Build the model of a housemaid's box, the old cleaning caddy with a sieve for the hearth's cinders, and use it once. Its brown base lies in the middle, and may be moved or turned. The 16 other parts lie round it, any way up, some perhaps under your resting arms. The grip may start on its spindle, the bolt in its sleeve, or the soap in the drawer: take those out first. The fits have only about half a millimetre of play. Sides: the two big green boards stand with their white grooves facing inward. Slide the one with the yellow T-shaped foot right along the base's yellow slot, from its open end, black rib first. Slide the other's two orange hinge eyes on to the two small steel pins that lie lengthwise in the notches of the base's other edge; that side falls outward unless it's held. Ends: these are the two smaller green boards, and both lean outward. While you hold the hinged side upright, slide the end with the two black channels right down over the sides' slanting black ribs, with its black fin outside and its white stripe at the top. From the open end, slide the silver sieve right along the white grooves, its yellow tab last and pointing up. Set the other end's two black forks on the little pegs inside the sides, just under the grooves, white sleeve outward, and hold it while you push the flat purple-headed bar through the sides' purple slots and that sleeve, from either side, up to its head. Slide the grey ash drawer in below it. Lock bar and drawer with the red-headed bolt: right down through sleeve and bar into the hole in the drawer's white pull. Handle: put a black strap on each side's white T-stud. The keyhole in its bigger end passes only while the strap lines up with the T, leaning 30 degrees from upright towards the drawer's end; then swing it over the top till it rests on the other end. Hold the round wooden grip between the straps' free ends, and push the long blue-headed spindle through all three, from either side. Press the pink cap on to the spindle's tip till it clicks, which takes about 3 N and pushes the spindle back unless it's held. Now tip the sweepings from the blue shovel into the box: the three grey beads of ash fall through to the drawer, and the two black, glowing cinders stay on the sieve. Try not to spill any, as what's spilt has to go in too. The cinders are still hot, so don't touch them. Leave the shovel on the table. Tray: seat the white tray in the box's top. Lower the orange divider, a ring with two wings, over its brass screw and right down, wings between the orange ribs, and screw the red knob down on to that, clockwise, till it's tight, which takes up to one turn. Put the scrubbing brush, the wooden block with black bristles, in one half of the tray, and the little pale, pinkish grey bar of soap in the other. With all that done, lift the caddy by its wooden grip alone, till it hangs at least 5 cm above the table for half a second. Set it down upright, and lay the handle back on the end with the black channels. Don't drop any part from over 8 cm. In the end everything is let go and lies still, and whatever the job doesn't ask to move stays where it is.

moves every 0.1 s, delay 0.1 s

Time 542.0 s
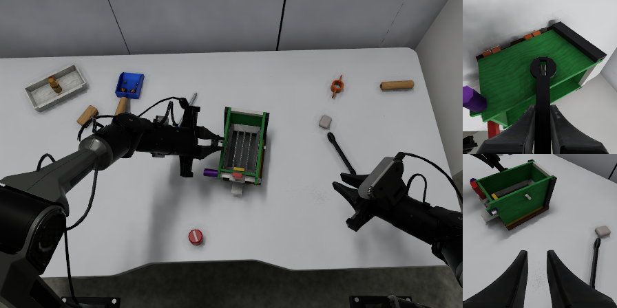C567 R553676311439554559569499573018 L494685336574562525512451586014

R497502497
R497502497
R497501497
R497501497
R497501498
R497501498
R497501498
R498501498
R498501498
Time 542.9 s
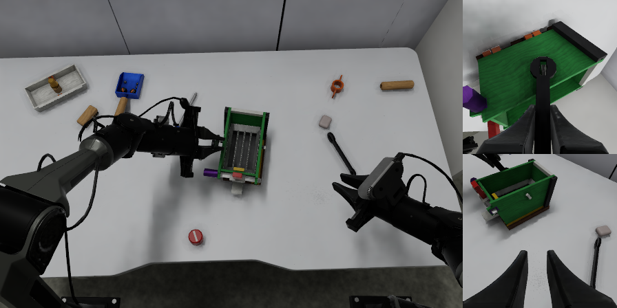C567 R553676311439554558568499573018 L494685336574562525512450586014

R498501498
R498501498
R499501499
hold
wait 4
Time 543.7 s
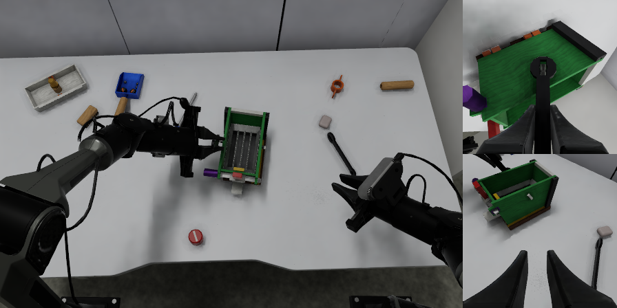C567 R553676311438554558568499573018 L494684336574562525513450586014

hold
hold
hold
hold
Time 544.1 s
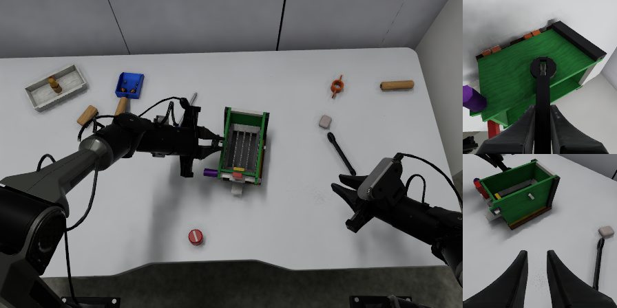C567 R552676310438554557568500574018 L495684336574562525513450586014

hold
L501500500
L502500500
L503500500
L503500500
L503500500
L503500501
L503500500
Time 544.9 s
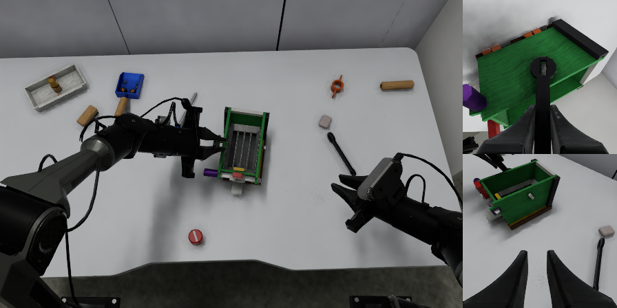C567 R552676310438554557568500574018 L495685336574563525513450586014

L504500500
L503500500
L503500500
L503500500
